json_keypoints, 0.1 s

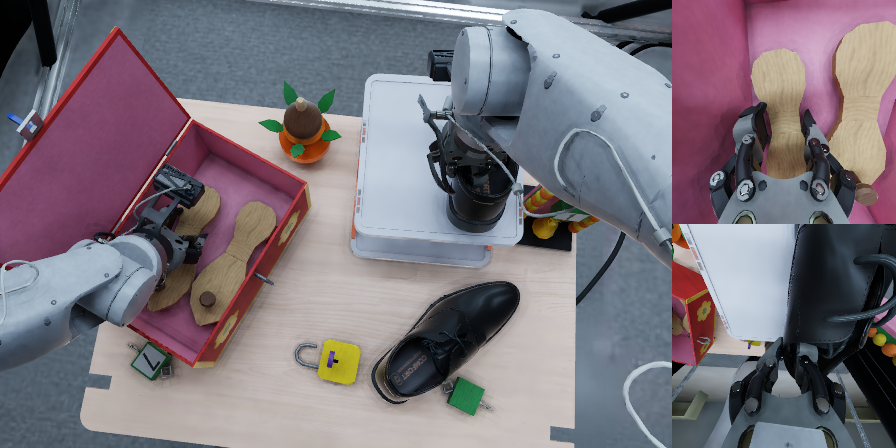R 491 -131 253, -2 -1 -100, 12 -99 0, 8. L 408 268 55, 49 -10 -87, -36 -93 -10, 44. Camera 230 0 943, 24 3 -97, 12 -99 0
{"right": {"points": [493.6, -130.7, 373.1, 489.7, -117.3, 253.1, 493.2, -145.4, 253.2]}, "left": {"points": [349.8, 279.9, 158.7, 396.8, 238.3, 51.5, 420.1, 297.9, 57.9]}}

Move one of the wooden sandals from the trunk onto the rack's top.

{"right": {"points": [481.7, -130.4, 400.9, 480.2, -121.0, 280.9, 482.3, -140.9, 281.0]}, "left": {"points": [354.2, 279.0, 212.5, 406.1, 246.3, 106.9, 422.4, 288.1, 111.6]}}
